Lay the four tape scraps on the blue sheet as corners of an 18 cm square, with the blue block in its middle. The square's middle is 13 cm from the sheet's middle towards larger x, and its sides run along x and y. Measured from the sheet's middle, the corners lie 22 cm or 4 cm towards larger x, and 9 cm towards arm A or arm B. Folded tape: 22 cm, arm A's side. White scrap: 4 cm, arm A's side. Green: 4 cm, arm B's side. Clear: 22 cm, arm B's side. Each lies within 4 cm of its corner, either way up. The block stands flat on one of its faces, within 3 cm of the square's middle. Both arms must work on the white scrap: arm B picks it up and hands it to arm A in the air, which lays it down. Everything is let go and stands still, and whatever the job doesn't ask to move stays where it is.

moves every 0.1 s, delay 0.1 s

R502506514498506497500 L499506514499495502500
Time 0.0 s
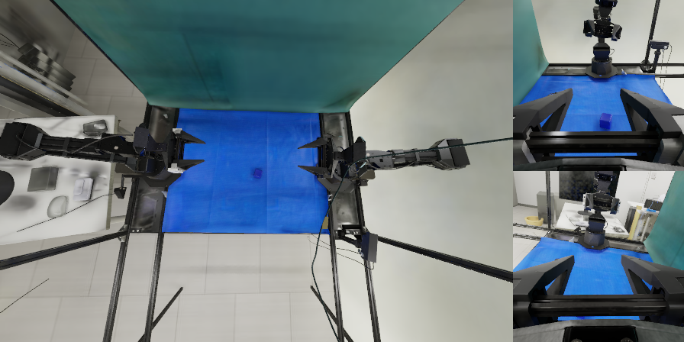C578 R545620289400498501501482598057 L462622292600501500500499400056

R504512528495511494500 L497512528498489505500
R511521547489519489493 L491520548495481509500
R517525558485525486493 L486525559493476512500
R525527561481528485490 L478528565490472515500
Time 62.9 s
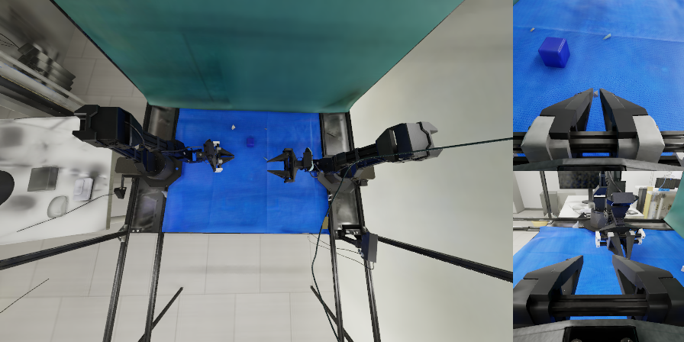C578 R521653289400500499499496600033 L480686307589543514515500401004

R505497505 L496519505498498504500
R505498505 L499510503498498502500
R505498504 L499505504499498501519
R506498504 L499504503499498501519
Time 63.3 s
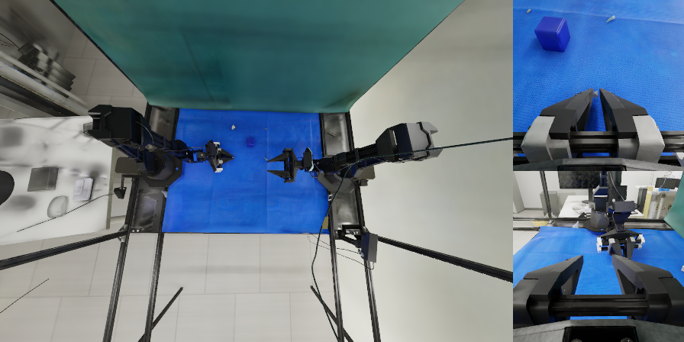C578 R521653289400500499499496600033 L479691308587547514516500401007

R505498504 L499504503499498501512
R505498505 L499504503
R505497504 L500504502
R505497504 L500504501
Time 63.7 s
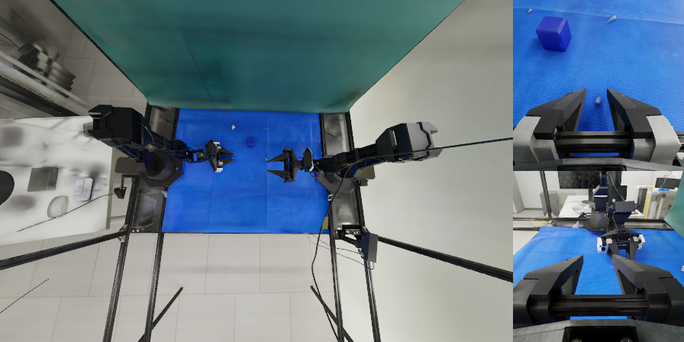C578 R521653289400500499499496600033 L479691308587547514516500401022

R505497505 L499504502
R505498504 L494489501499499501508
R505497505 L488474501499499501508
R505497504 L482462500499499501508
R505497505 L477460500499499501505
R505497505 L478468501
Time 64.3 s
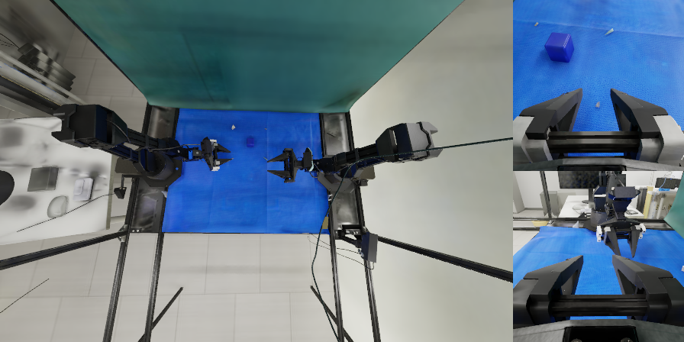C578 R521653288400500499499496600033 L476680308588546514515500401032

R505498505 L481475502499498502500
R505498505 L488489502498498502500
R505497505 L493498502498498502500
R505497505 L496505503498498502500
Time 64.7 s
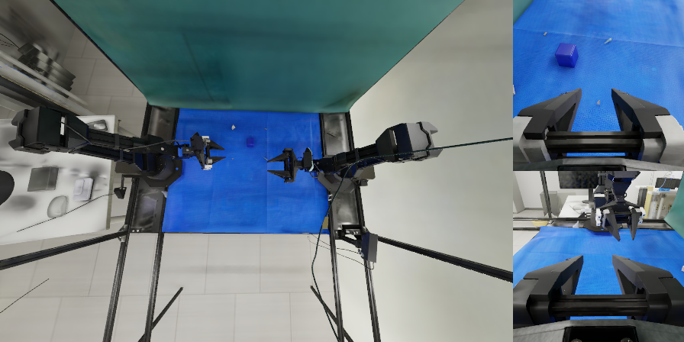C578 R521653288400500499499496600033 L471671307588546514516500401034

R505498504 L498506503499498502500
R505497504 L498506503499498502500
R505497504 L498505503
R505497505 L498506502
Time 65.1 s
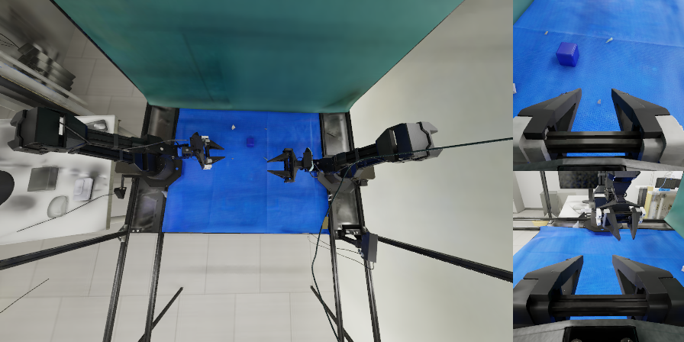C578 R521653288400500499499496600033 L471671307588546514516499401034

R505498505 L498506502
R505497505 L498506501
R505498505 L499506502
R505497505 L499505502
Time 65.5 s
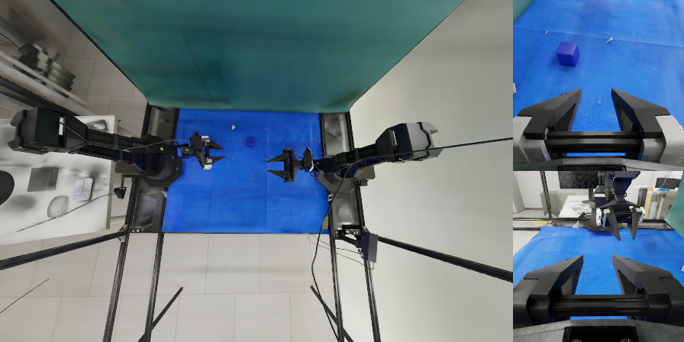C578 R521653288400500499499496600033 L471671307588546514516499401034

R505498505 L499505502
R505496505 L499506502
R505498505 L498506502
R505498505 L499506502
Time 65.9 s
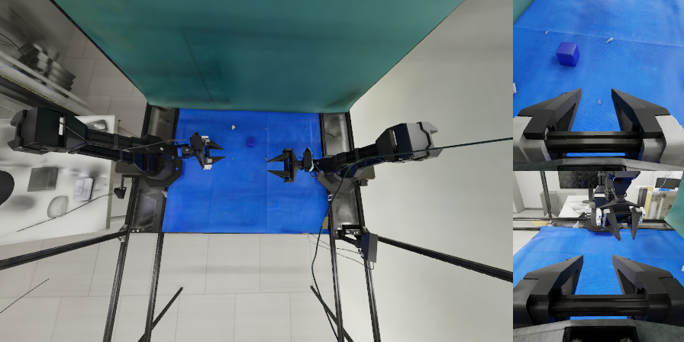C578 R521653288400500499499496600033 L471671307588546514516499401034

R505497505 L499505502
R505498505 L499506502
R505497505 L499505502
R505497505 L499505502
